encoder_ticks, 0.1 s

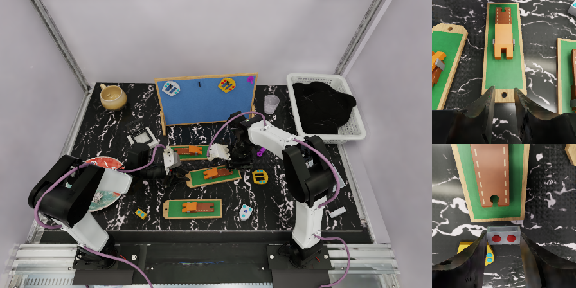R joints 27 113 79 -53 -13 -73, 324 -138 36, -4 22 -98, 98 18 0, 37. L joints -20 98 28 37 54 27, 273 70 50, 18 -93 -32, -98 -20 1, 22. Camera -124 -21 889, 54 -2 -84, 0 -100 2
2353,3338,2948,1450,1906,1217,37,1824,3167,2368,2470,2667,2357,22

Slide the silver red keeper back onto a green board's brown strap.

2356,3339,2934,1460,1890,1215,26,1825,3167,2366,2466,2665,2359,22
